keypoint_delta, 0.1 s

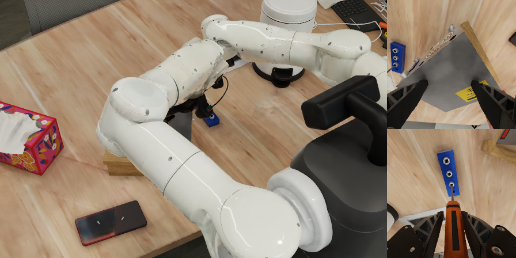R 36 948 1122, -12 90 43, -96 0 -27, 30. L -51 908 926, -30 92 24, -64 -1 -77, 75. Camera 1072, 0 72 70, 100 -1 0

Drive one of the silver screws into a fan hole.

R499500501496500500504500502 L500500500503500503497500497
